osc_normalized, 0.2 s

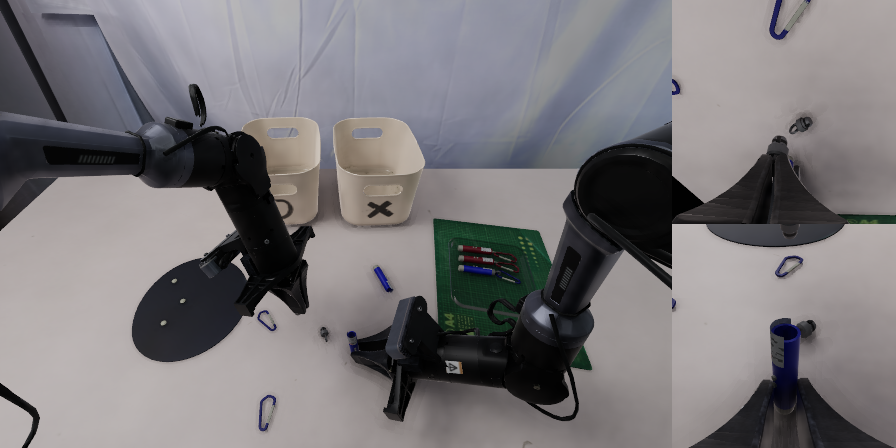R 221 -41 23, 31 81 -49, 93 -36 0, 12. L 261 55 91, -23 -30 -93, 91 -40 -9, 2. Camera -9 1 493, 74 -1 -68, -1 -100 0

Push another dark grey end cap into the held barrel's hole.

[0.000, 0.000, 0.000, 0.000, 0.000, 0.000, 1.00, -0.065, -0.123, 0.032, -0.006, 0.009, 0.026, 1.00]
